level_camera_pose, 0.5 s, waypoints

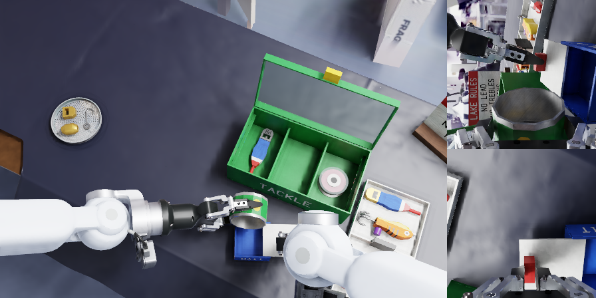R 144 975 201, 1 97 26, -100 1 3, 12. L 59 941 254, 96 26 14, -25 96 -10, 74. Camera 1026, 0 92 38, 100 0 0
R536744300501597526400501503012 L515735313596526514475596490074

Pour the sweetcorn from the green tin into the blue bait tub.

R536744300501597526400501503000 L515735311595526515471595515061
